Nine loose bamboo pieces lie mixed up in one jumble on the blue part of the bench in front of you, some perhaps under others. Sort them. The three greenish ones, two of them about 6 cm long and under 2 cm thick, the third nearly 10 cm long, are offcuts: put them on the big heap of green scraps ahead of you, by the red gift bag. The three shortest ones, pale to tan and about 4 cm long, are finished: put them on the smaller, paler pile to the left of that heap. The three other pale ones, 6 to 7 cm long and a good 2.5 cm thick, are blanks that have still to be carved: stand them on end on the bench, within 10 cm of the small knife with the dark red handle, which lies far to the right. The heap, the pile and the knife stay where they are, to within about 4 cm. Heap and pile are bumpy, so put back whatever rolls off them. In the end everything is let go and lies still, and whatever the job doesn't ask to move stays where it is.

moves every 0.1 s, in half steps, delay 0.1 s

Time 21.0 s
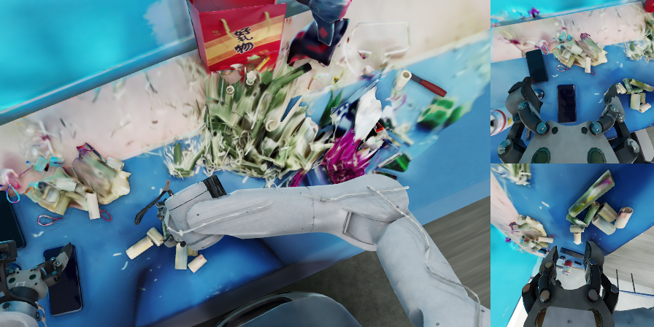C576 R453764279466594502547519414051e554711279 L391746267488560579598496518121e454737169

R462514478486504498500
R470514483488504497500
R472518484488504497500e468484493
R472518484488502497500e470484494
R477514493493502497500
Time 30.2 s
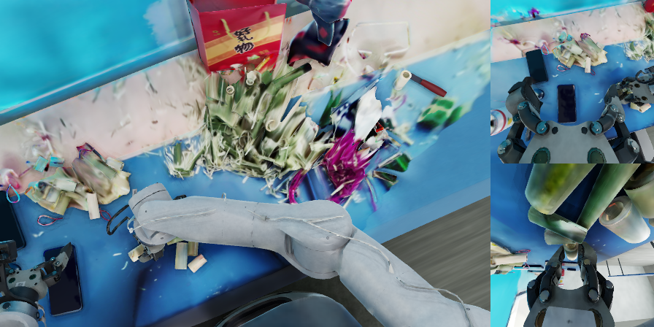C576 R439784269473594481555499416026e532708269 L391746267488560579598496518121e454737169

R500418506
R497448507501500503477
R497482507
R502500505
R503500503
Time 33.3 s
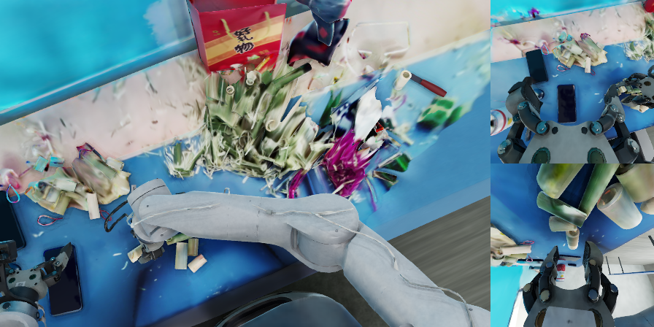C576 R439783270471594481554499416048e533708270 L391746267488560579598496518121e454737169

R496540490
R496520494500498500460
R498508495500498500460
R497502497502500501466
R499500497502500501475
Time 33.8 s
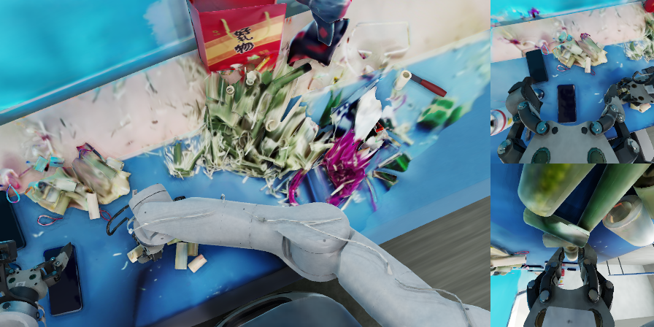C576 R438788269472594481554499416026e531708267 L391746267488560579598496518121e454737169

R502502496500500500475
R502504501501500498475
R502480501
R501456498
R497432501
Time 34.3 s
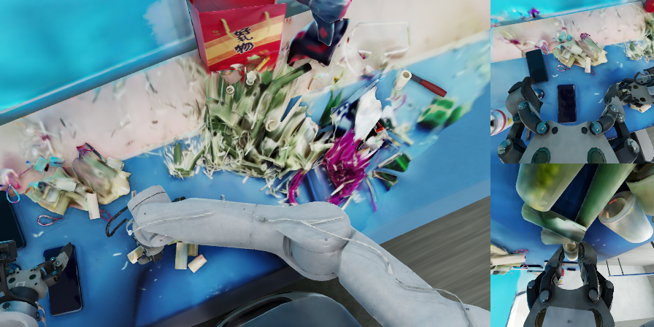C576 R439784268473594480555499416026e532708268 L391746267488560579598496518121e454737169

R498422504
R496448505
R496482505
hold
hold
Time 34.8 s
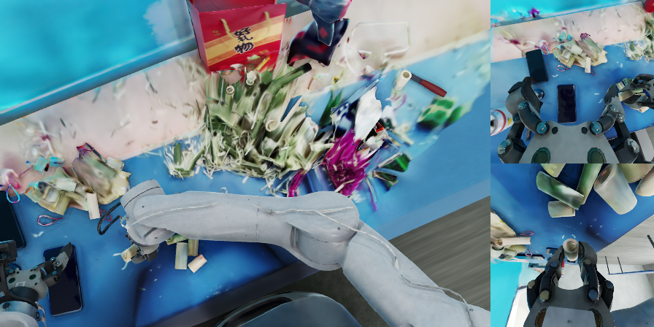C576 R438774268472594481555499416026e536706273 L391746267488560579598496518121e454737169

hold
R529472525512498503490
R557442550526494506490
R563442561528492505490
R556456554524494504490
R550464547522496505490
R533480529514496504490
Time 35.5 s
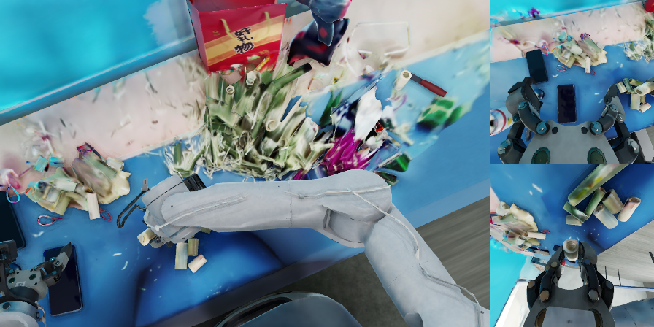C576 R451762280468595499558519421026e549704282 L391746267488560579598496518121e454737169

R537492531514496502490
R548494540522494500490e549480527
R560494549523494501490e559474529
R539494536517496501490
R538498533515496500490
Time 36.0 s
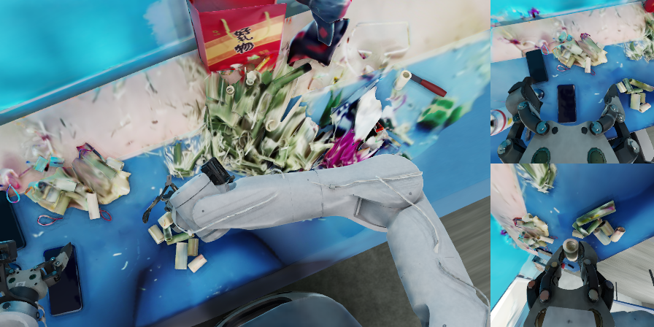C576 R462760289467594512561531427026e561701288 L391746267488560579598496518121e454737169

R547500537520494500490
R561502547524494499490
R543502531515494500490
R542502528513494499490
R551500539520494500490
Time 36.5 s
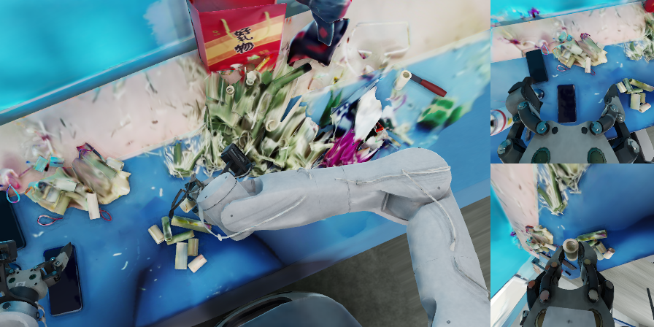C576 R473759298466590526565542437026e573699290 L391746267488560579598496518121e454737169

R561502545520494498490
R544502529514496497490
R543500531514496497490
R550500536517494496490
R564502544519494495490
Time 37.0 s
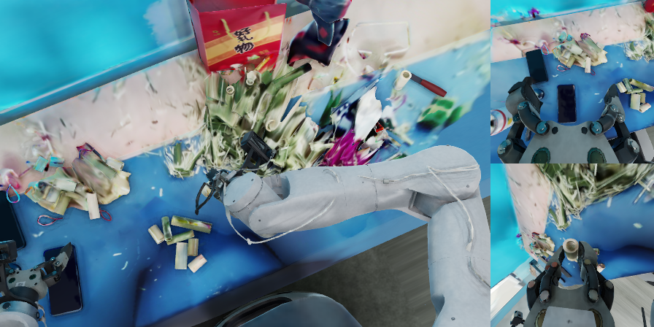C576 R485759307466586539568551447026e584697290 L391746267488560579598496518121e454737169

R544502529512496496490
R545502527512496496490
R553498535517492496490
R566502540518494492490
R547502528513498495490
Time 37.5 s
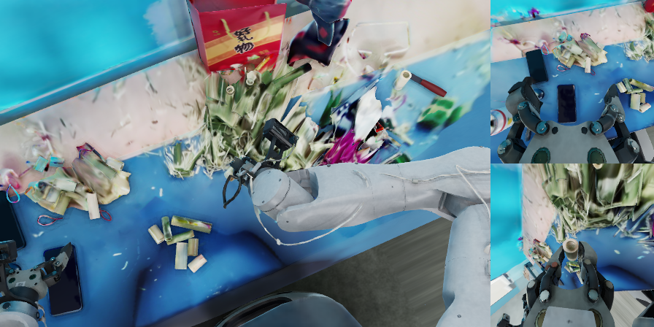C576 R497759315466581548572555458026e595694289 L391746267488560579598496518121e454737169

R545502523510496496490
R554502531513494495490
R568502539516494492490
R548502526511496494490
R548502525511498494490
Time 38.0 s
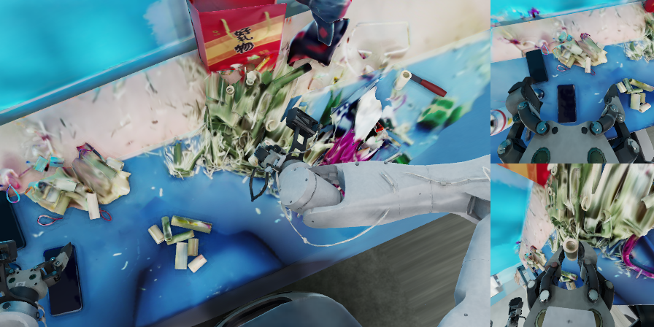C576 R509759323468576557577556468026e605691285 L391746267488560579598496518121e454737169

R555500529514494493490
R568502535515494491490
R550502525509498493490
R549502523509498493490
R555500529512494492490
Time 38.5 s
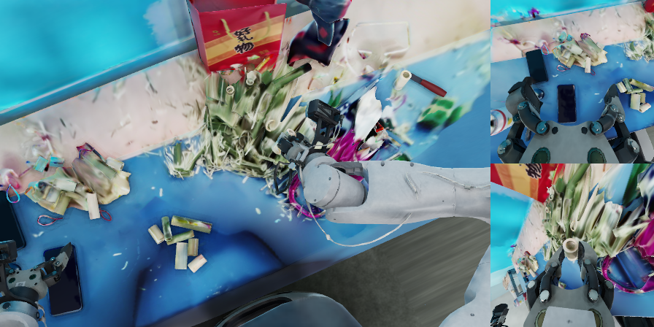C576 R523759331470570564581554479026e615687281 L391746267488560579598496518121e454737169

R570502534515496491490
R551502523509500493490
R550504521508498492490
R556500528513496490490
R574502535514498488490e535494467
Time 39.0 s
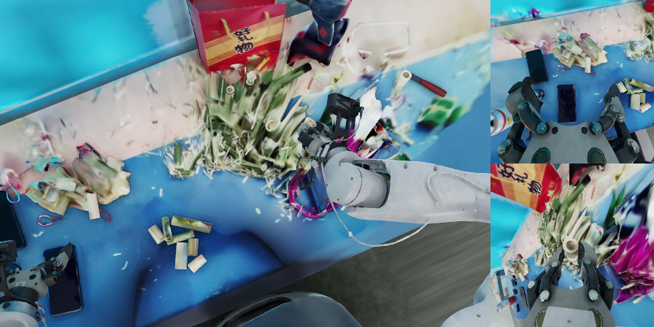C576 R536758338472565571586550488026e622684276 L391746267488560579598496518121e454737169

R549504523508498492490e525500476
R554504521508500492490
R560502523511496489490
R575504529512498488490
R552504520508500492490
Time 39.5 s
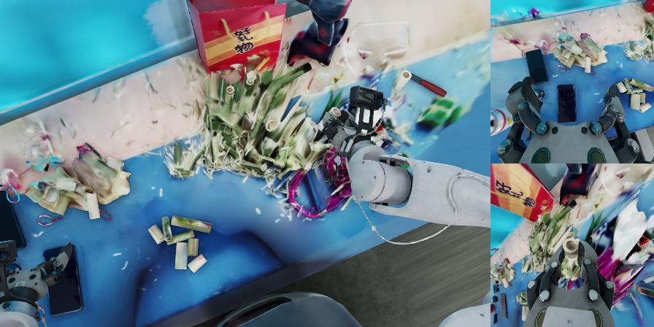C576 R551758344475559576590543496026e629682270 L391746267488560579598496518121e454737169

R552502520508500492490
R559500525511498489490
R575502529512498486490
R551504517508498490490
R553504518508500492490
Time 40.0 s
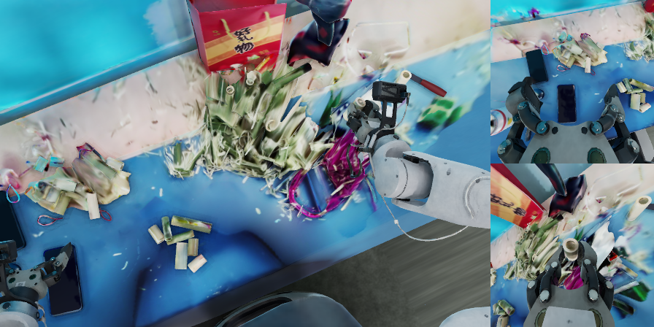C576 R563758349478555581593536501026e632680265 L391746267488560579598496518121e454737169

R561502521509498489490
R577504523511500485490
R552504515506500490490
R552506515506500490490
R559504520509500489490
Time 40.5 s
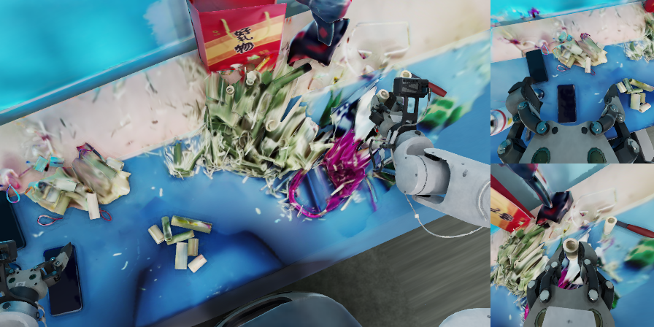C576 R577758355481549585596527506026e635678261 L391746267488560579598496518121e454737169

R578506522510502487490
R552504515508500490490
R553512513506500490490
R558518518510500487490
R571524521511502485490
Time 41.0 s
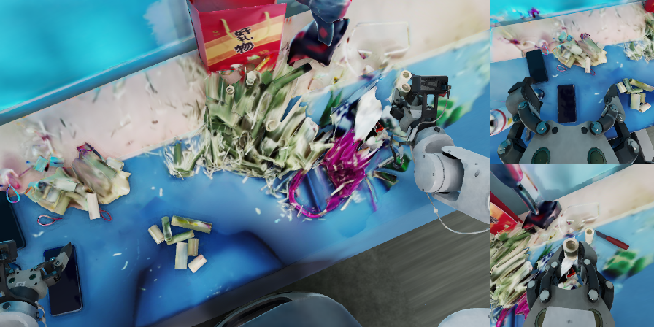C576 R593759360487542590598517507026e636678260 L391746267488560579598496518121e454737169

R541520511506500492490
R537526511506500492490
R543536516507500488490
R553546518508500486490
R530532510503500493490
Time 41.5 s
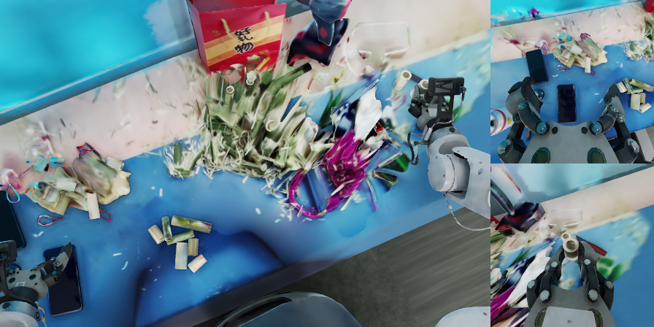C576 R605766364491536593600507507026e634681263 L391746267488560579598496518121e454737169

R520534510500500494490e488526508
R514536512502500496490e485532511
R517542507502500496490
R510534506
R506522507501500498490
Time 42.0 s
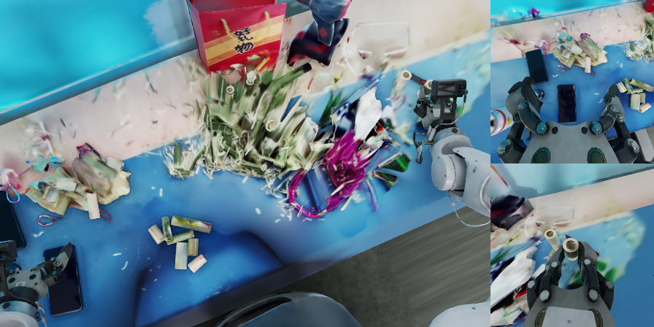C576 R610773367493534594600504506026e630687266 L391746267488560579598496518121e454737169

R500520504
R497520503
R496520500
R497520501
R497518501
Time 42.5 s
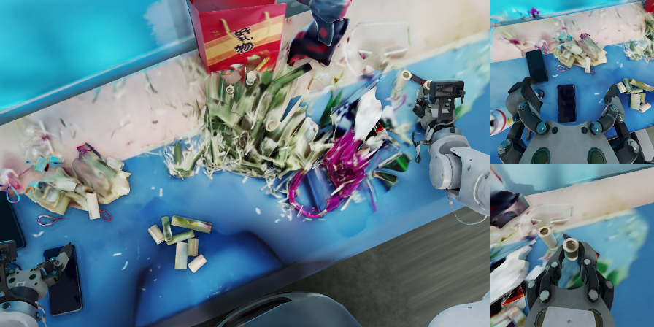C576 R611777368493534594600503506026e628690268 L391746267488560579598496518121e454737169

R497518503
R496514500
R496508498
R496506498
R498504499
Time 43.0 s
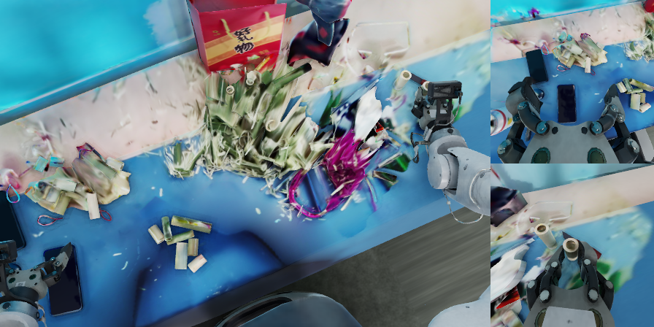C576 R611779369493534594600503506026e626692269 L391746267488560579598496518121e454737169

R496504498
R496504498
R496504498
R496504498
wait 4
R500500500501500498519
R500500500501500498519
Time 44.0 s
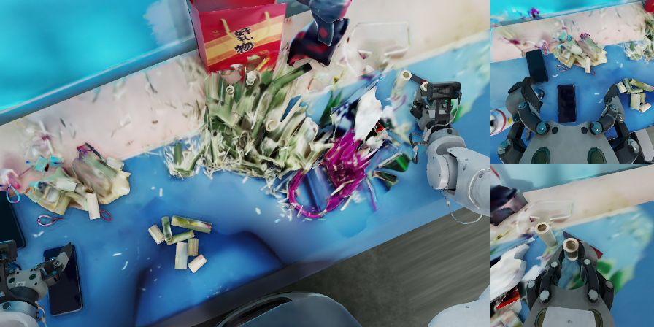C576 R611779369493534594600503506027e626692269 L391746267488560579598496518121e454737169

R500500500500500500516
hold
hold
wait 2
R502486479
R504470458
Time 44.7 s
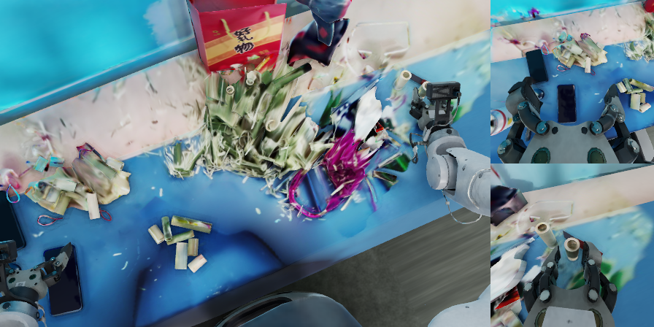C576 R610779367493534594600503506043e628690267 L391746267488560579598496518121e454737169

R507446447
R507430447
R486426460497498501500
R467432471494494504500
R444450489492492508500
